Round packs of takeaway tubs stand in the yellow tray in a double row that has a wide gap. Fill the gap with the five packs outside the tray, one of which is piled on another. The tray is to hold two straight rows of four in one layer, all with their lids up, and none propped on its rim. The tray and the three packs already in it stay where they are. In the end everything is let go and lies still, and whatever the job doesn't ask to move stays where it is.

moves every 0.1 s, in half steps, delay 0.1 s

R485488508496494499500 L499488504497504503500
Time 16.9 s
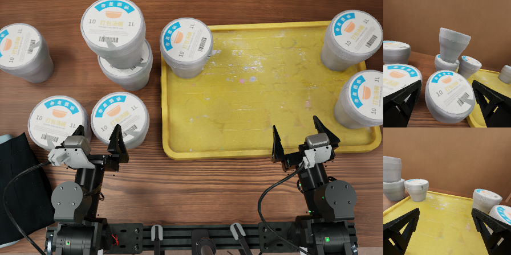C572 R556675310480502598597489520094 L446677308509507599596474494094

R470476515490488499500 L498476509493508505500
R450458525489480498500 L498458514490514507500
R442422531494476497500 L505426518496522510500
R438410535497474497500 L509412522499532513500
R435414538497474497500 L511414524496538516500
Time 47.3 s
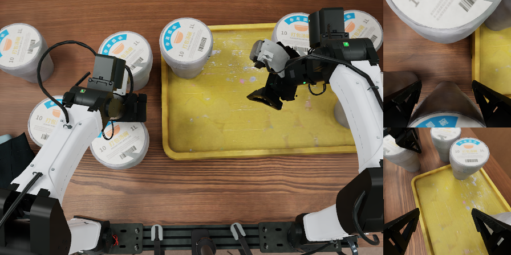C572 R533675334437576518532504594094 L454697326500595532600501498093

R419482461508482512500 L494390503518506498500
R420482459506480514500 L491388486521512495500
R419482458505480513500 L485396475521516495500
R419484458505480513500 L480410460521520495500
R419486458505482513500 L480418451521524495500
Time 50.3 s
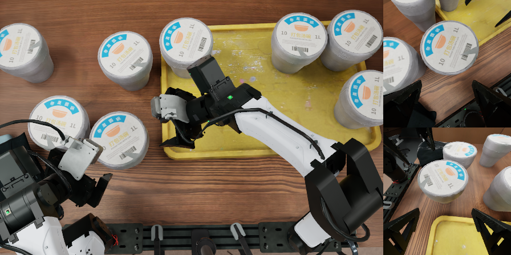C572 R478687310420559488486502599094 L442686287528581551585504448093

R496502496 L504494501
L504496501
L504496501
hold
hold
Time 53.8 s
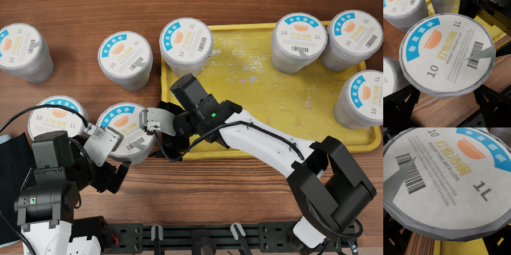C572 R472696306424564492494505600094 L452688295531579552584503446093

R474414487510482525500 L509476511508506497500
R476436478505482521500 L509488505504506496500
R479454473501482517500 L513492504503506494500
R480460471501482517500 L513492504503508494500
R480460471501482517500 L513492504503508494500
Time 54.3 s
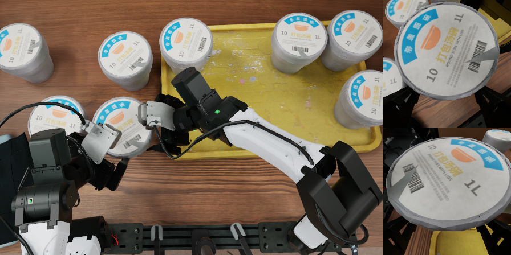C572 R471690308421561495494500600094 L451686296529579554585505447094

R503468464495482514500 L535482513507514493500
R527476459489482515500 L558470523511520488500
R548480465489486515500 L579476529509526487500
R558490466489488515500 L588486529506530484500
R558496466489490515500 L589488530505532486500
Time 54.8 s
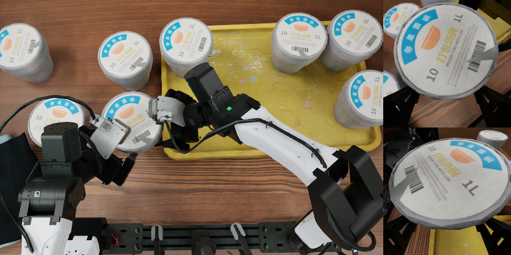C572 R479688311421561499499500600094 L458684300534577554581506441094

R557496468488492516500 L588484532505532486500
R555488469491494516500 L589478533505532488500
R556482475492496517500 L591468537508532488500
R556478478494496516500 L595464539507530490500
R554478479492496517500 L595468536505530491500
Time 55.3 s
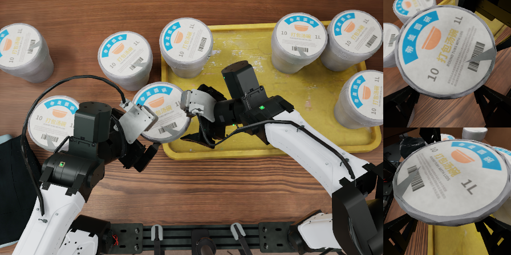C572 R495688316421560508511502599094 L472685307545575548570503429094

R553482481495494517500 L598470533505526491500
R552486482497494519500 L599472531504526493500
R550490481497492519500 L600476530504524493500
R549492482497492519500 L600478530504524493500
R547498484495492520500 L600484530504524493500
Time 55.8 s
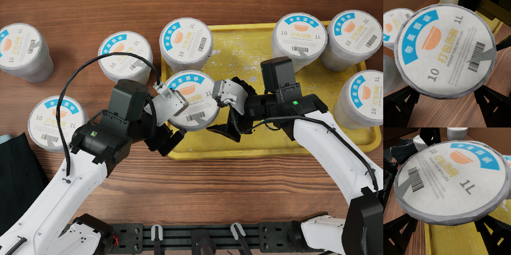C572 R512686321422560517523503597094 L488684315550576542561503421094

R548504487497494521500 L600486530503526494500
R545512490495494523500 L600488530504526496500
R542518493494494521500 L600490530504528498500
R538512503497494524500 L596492531503528500500
R535502516501494525500 L595494533501528501500
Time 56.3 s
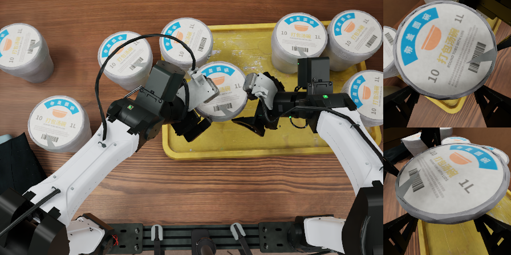C572 R528688326423558526533503594094 L504685323553578535553502415094

R513492507502490524500 L573486521503524500500
R512486514505490524500 L573484524504524498500
R514484521505492524500 L578482528504524501500
R508486515504490522500 L570484521504522498500
R502490513502490524500 L569490517504522498500
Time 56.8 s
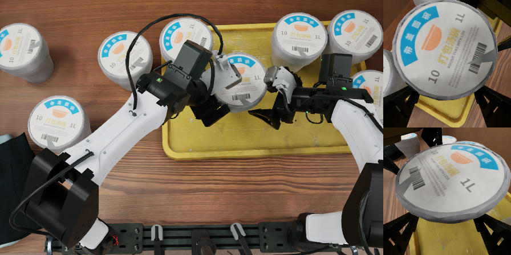C572 R539690332423556531539503592094 L515686331551581529547501412094

R499490513502488524500 L563490514504520498500
R502490515502490524500 L567492518504522498500
R495490509504488522500 L561492510503520497500
R487492505504488522500 L555496505503520497500
R483494504504488522500 L551498501504518496500
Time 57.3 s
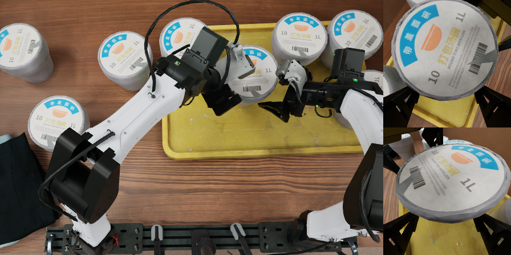C572 R545691337423554534542503591094 L521687337550583526544502410094

R480496501504488522500 L548498498504518496500
R480496501504486522500 L547498497504518496500
R480494501504486522500 L548498495504518496500
R479494502504486522500 L548498495504518496500
R479496499504488522500 L548498492504518496500
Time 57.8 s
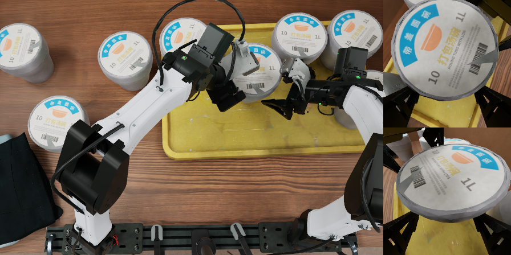C572 R548693339423553535542502591094 L524689340549583525543502410094

R476492497502488521500 L545496490503518494500
R471490493502488521500 L540494486503516494500
R470488491502486521500 L539492484503516494500
R470488491502486521500 L539490484503516494500
R470486491502486521500 L539490484503516494500
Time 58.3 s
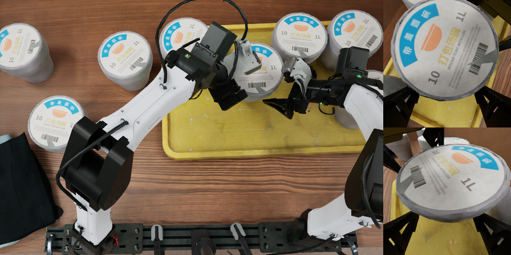C572 R549694340423553535543502590094 L525690340549584525543502410094

R470486491502488521500 L539492484503516494500
R468488490502488521500 L538492483503516494500
R468488490499488521500 L538492483503516494500
R470504489495488523500 L543498483498518487500
R471522487491488524500 L549506482492518482500
R471532487488488525500 L547518484488516481500
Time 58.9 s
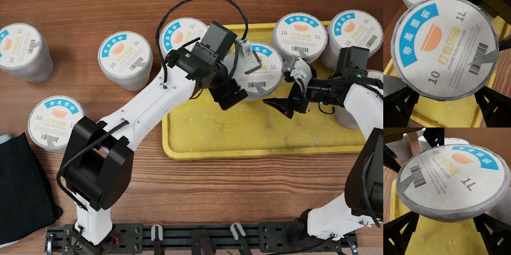C572 R549695341422552535542503591094 L525690341548584525543502410094

R473534488488488525500 L543524485485514481500
R470522489491488524500 L539520484488514481500
R470512491494488524500 L538514483489514482500
R488504495499492518500 L507518490493508490500
R504506496499496513500 L477530495492502500500
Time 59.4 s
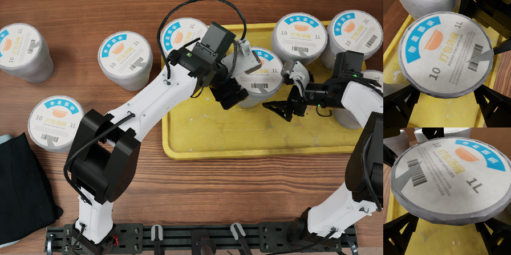C572 R550702341421553531543510590094 L527694342553582521542496409094

R507506495498498511500 L473532494492502503500
R512504492498498511500 L470524489496502504500
R517504491496498510500 L468512482
R519510482499512510500 L470476486503502503500
R519518474502524507500 L474438493507502501500
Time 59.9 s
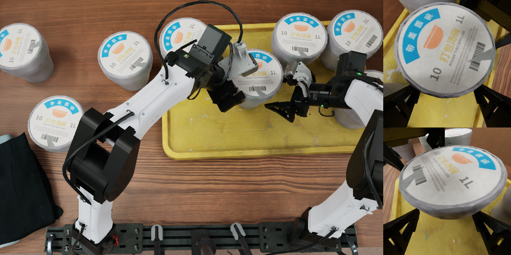C572 R551701340419550531541509591094 L525696340554583517541492409094

R517524458493528507500 L477426498508500500500
R509532451482538508500 L479412505511498500500
R502544456482546508500 L475406507510496501500
R498554452476554511500 L471410505510496501500
R498562455471556514500 L471416508510496501500
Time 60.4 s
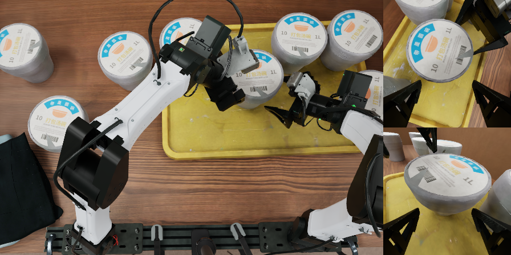C572 R552700338426542552554492584094 L524685337554583515539491408094

R498560463465546514500 L471438511509496502500
R499560469465548514480 L474464514509494502500
R499556477476554511480 L474482514507494504500
R498558476479556511471 L472492512506494505500
R500566476472554512479 L472496512505494507500
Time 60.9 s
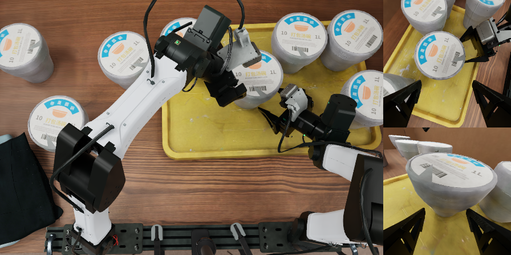C572 R548702334438536569572492569069 L524678336555582515539491408094

R506566479472548512491 L472498512505494507500
R513566482472542510500 L472498512505494507500
R513566482473540508500 L472500512505492507500
R512560484478540507500 L472502512505492507500
R512558484482542505500 L472504512502492507500
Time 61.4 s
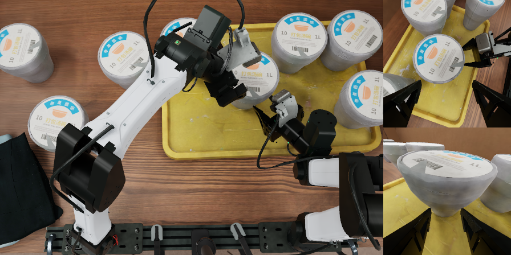C572 R545704334449534579583496555054 L524678336555582515539491408094

R515558484480540504500 L472506512503494508500
R522556485478534504500 L472506512503494508500
R529550486479528502500 L472504512503494508500
R530546485482524502500 L472504512502492507500
R528544482483520501500 L472504512503492508500
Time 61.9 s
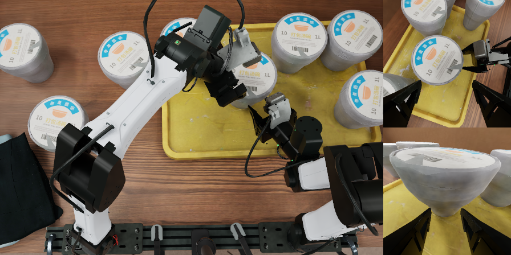C572 R542706334457533584589498546054 L524678336555582515539491408094

R528544482482518499500 L475504512503494506500
R528544482482516499500 L482504508503496506500
R521536486486514501500 L487502502
R517526491490510499500 L494502497
R511512497494506500500 L496500496
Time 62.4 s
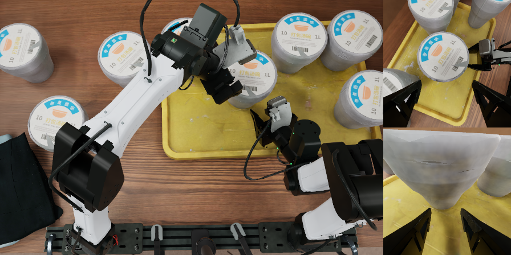C572 R545711332462539584591501541054 L521679339552583518542493409094

R506500500 L497500494
L498500496
hold
hold
hold
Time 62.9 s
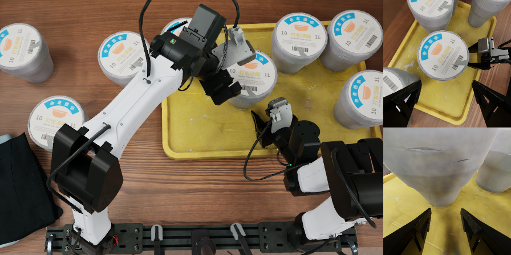C572 R545712332464540584592501539054 L520679338552584518542494409094

hold
R500496500
R501496501
R501496501
R501496501
R500496503
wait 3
R483498498503514500500 L503468500503500494500
R467498494503528500500 L503438500505498488500
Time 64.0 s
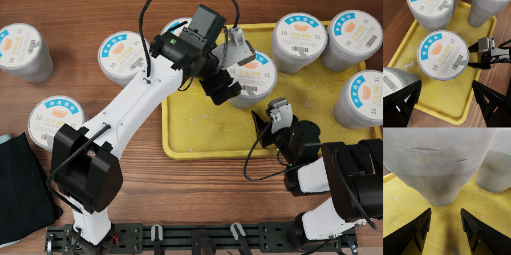C572 R545712332464540584592501539054 L520679338552584518542494409094

R473504494500528500500 L503436500505498488500
R485512508497538500500 L506414505508498483500
R488510522499542501500 L509402508509498481500
R488506522500534503500 L509418508508498483500
R498496550503526503500 L509434508506498484500
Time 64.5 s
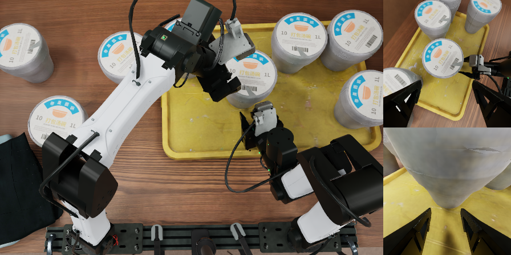C572 R537712331476540588596499527054 L520669337556580520541494409094

R501500564501518501500 L507454504502498489500
R493500578501510501500 L509468505501498493500
R489498583503506503500 L507472507501498493500
R491496581503504503500 L507474507503498494500
R489496574 L507478507503498494500
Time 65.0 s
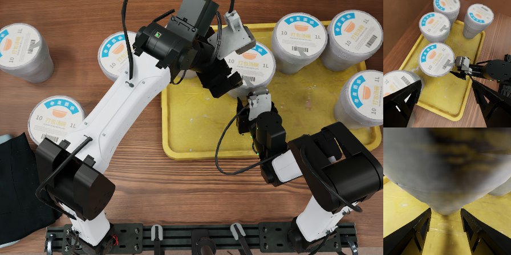C572 R537712342483540590598499518054 L520664337559578521541494409094

R490496556 L507478507503498494500
R488496549 L507478507
R488498546 L506482505
R488498546 L504490504
R489498542 L501496501
